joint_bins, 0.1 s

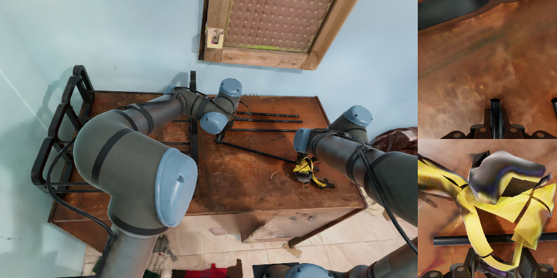R joints -102 -103 -121 -43 96 186, 456 -512 40, 5 11 -99, 31 94 12, 51. L joints -119 -132 -78 -61 89 -101, 564 -160 17, 0 1 -100, 95 -32 0, 10. Camera 4 8 856, 56 -12 -82, -7 -99 10

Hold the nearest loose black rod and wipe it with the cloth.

124 127 129 127 128 124 34 128 128 128 128 128 128 0
